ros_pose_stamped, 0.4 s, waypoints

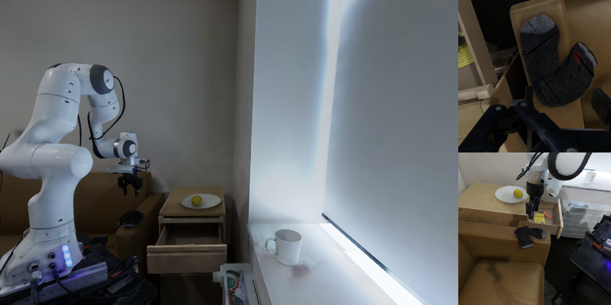R 430 319 324, -1 0 -100, -44 90 0, 66. Camera -200 -848 732, 79 60 -13, 61 -79 2
pose: {position: {x: 0.4300, y: 0.3188, z: 0.3237}, orientation: {x: 0.228, y: -0.974, z: 0.001, w: 0.004}}
gripper: {position: 0.0662}

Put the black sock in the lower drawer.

pose: {position: {x: 0.4214, y: 0.2898, z: 0.2004}, orientation: {x: 0.269, y: -0.963, z: 0.000, w: 0.004}}
gripper: {position: 0.0888}
